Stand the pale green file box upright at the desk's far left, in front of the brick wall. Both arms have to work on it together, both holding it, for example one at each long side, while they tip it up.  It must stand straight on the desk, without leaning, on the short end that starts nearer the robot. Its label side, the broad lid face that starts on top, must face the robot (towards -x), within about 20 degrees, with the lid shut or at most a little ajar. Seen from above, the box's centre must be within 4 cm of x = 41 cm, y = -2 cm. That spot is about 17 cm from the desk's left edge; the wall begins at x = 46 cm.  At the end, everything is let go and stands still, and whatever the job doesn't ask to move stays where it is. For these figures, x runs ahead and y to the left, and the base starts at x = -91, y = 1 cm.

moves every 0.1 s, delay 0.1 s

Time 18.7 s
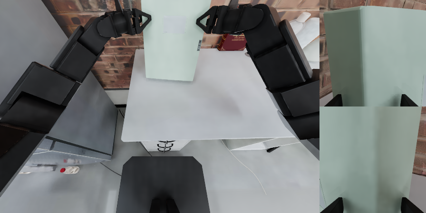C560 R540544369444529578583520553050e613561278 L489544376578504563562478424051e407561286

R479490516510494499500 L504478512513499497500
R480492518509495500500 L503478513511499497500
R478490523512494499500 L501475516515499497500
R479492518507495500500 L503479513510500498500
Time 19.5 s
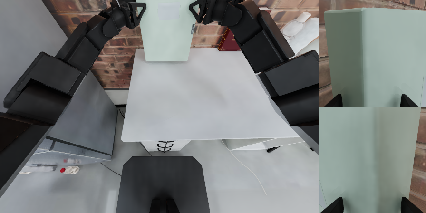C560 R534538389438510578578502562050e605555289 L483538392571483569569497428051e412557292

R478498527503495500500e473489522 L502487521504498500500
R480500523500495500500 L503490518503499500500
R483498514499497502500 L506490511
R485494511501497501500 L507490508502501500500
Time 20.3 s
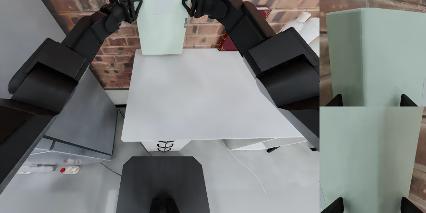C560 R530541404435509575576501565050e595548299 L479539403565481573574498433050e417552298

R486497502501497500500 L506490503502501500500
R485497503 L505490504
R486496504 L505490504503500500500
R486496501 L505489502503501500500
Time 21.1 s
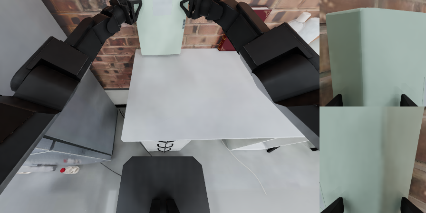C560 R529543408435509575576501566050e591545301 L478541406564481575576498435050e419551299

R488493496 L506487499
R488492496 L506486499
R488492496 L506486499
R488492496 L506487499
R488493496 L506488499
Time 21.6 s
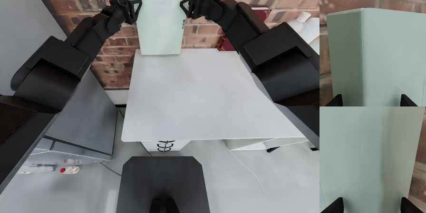C560 R529543408435509575576501565050e591545301 L478539406564481575576499435050e419551299

R488494496 L506493499
R489495496 L506497498
R489495496 L506498498
R489495496 L506498498
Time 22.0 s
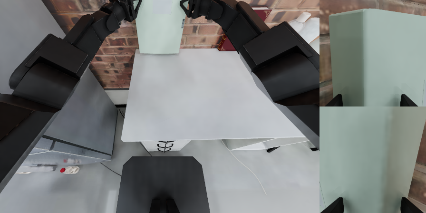C560 R529543408435509575576501565050e591545301 L478538406564480575576500435050e419550299

R489495496 L506498498
R489495496 L506498498
R489495496 L506498498
R489495496 L506498498
R489495496 L506498498
R489495496 L506498498
R489495496 L506498498
R490500496502498500500 L505504498501502499500
R490504496502498499500 L505509498501502498500
R491508496501498498500 L505514499
R492510496 L506516498500501499500
R493512496 L507517497
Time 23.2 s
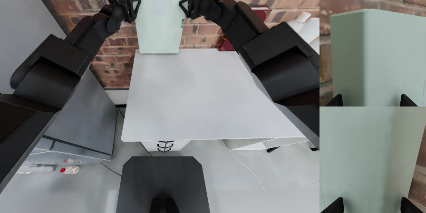C560 R528543408435508575575498566050e591545302 L477539407563476574576500435050e419550299

R494514496 L507518497
R495517496500498500500 L507519497
R496520497 L507518497
R498522497 L508516497
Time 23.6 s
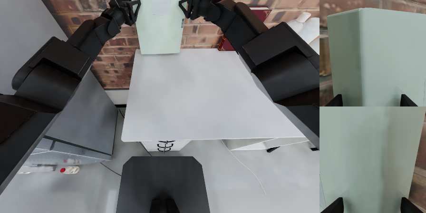C560 R528543408434506575575496567050e591545302 L477542407563476574576500435050e420551299

R498519497497500499500 L508513497
R497517497 L507511497
R496515497 L507509497
R495515496 L506509497
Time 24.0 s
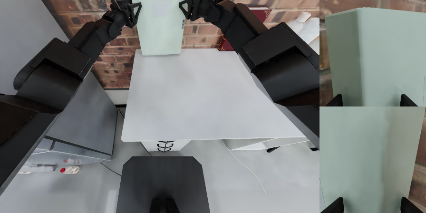C560 R528543408434507575575496566050e591545302 L477543407563476574576500435050e420551299

R495515496 L506508497
R495515496 L506509497
R496514496 L506507497
R496514496 L506506497
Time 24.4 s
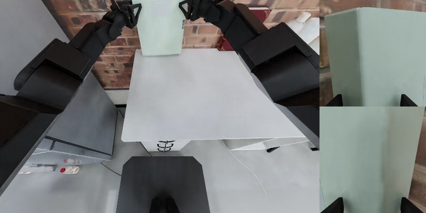C560 R528544408435507575575496566050e591545302 L477544406563476574576500435050e420551299

R496514496 L506506497
R496514496 L506506497
R496514496 L506505498
R495514496 L506506498
R495513496 L505506498
R495513496 L505506498
R495513496 L505506498
R495513496 L505505498
R495513496 L505505498
R498515496498499501500 L508506498
R500517496498498502500 L510506498499501502500
R502519496498498503500 L512506498499501503500
R505521498497500502500 L515506497499502504500
R506522498496500502500 L516506497499502504500
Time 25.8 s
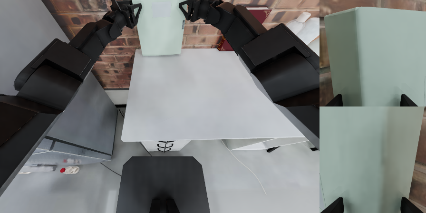C560 R529544408434504575575497566050e591546301 L478544407563477574577501436050e420551299

R504521497497500502500 L514506497499502503500
R503519497497500501500 L513506496499502502500
R501518496497499500500 L512506496
R501515496497499500500 L511505496
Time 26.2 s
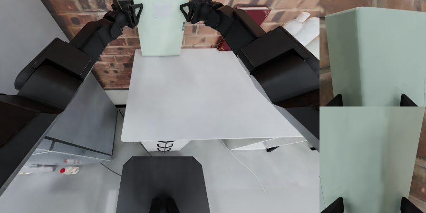C560 R530546408434503575575498566050e591546301 L479544407563478574577502436050e420551300

R501515497 L510505496
R500514497 L510505496
R500514497 L510506496
R500514497 L510505496
R500514496 L510506496
R500514497 L510506496
R500513496 L510506496
R500514496 L510506496
R500513496 L510506496
R500513496 L510505496
R500513496 L510505496
R500513496 L510506496
R504513497498499500522 L505505496499502501522
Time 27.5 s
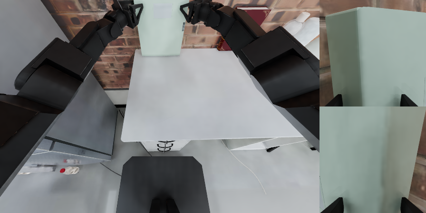C560 R530546408434504575575498566050e591546301 L479544407563478574577502436050e420551300

R508512497498499500522 L501504496499502501522
R517511498497501500512 L492503497499501501512
R525511500497503500500 L481502498
R532507490498503500500 L474500489
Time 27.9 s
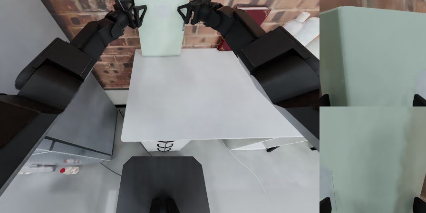C560 R529546406431504572572498569071e592547300 L481544405567479572574503432072e419552299

R536505484498503501500 L470497483
R532505486499503501500 L471496485
R532504491498505500500 L472492489501496499500
R530504492498505500500 L472487492501495498500
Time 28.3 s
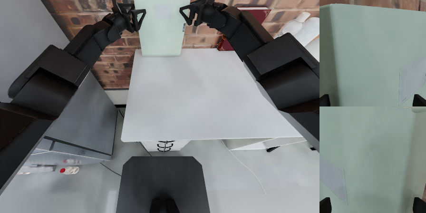C560 R530544400429504570571499571071e597550297 L481544398569481570572503430072e415555295

R531504491498505500500 L472488491501495499500
R532507495497506500500 L471492493500495500500
R530507496498505500500 L472492495500495499500
R529508498498505500500 L472492497501495499500
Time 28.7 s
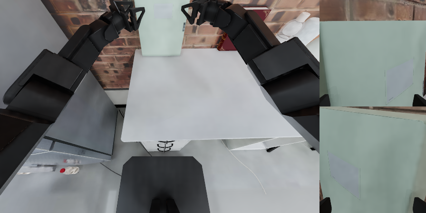C560 R530541395429503570570498571071e600552294 L480541393569480570572503430072e412557292

R530509499497506500500 L472493498501495499500
R531509499497506500500 L471495498500495500500
R530509498497505500500 L471495498499495500500
R530510501497506500500 L472495501500495499500
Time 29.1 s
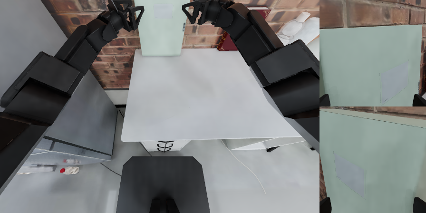C560 R531540392429504570570498572071e602553293 L479540391569480569571503430072e410558291

R530511504497506500500 L473495503500495499500
R529513506497505500500 L473497505500494499500
R530514507497506500500 L474498505500494499500
R531513508497507500500 L474499505500495500500
